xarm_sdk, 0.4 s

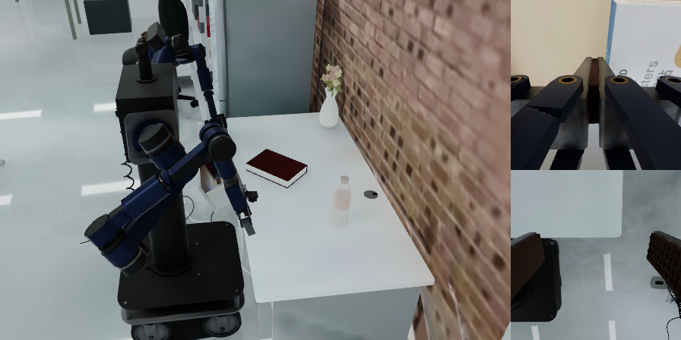R 239 -505 252, 29 1 -96, -1 -100 -1, 75. L 199 468 -287, 12 -8 -99, -1 -100 8, 0. Camera 105 -1553 1169, 12 82 -56, 99 -14 0
right.set_servo_cartesian([238.6, -504.6, 251.9, -179.2, -17.1, -0.8])
right.set_gripper_position(845)
left.set_servo_cartesian([199.4, 468.2, -287.0, 175.4, -7.2, 0.2])
left.set_gripper_position(0)

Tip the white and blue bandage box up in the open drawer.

right.set_servo_cartesian([240.7, -503.8, 252.9, -179.2, -17.1, -0.8])
left.set_servo_cartesian([199.3, 458.6, -287.0, 175.1, -7.1, 0.1])
